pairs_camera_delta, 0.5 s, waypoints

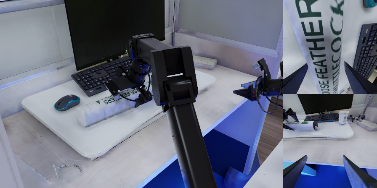R 369 -19 978, -78 2 62, 59 -27 76, 88. L -41 10 951, -25 65 71, -58 -69 43, 88. Camera 516, 0 -87 -49

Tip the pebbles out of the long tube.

L: position x=+0 y=+4 z=+4 rotation rx=-0.6 ry=+0.5 rz=+0.2 grip=-39
